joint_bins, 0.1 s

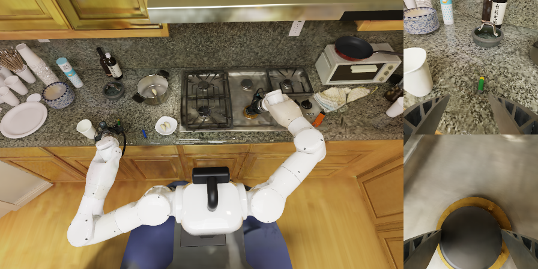R joints 22 -45 -43 -69 105 41 10, 619 -283 17, 46 19 -87, 37 -93 -1, 71. L joints 147 -24 -155 -123 -108 38 49, 431 530 130, 74 36 -56, 44 -90 1, 47. Camera -160 18 1092, 49 1 -87, 0 -100 -2

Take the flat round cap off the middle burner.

123 119 132 140 140 132 118 182 131 136 141 120 129 110 138 138
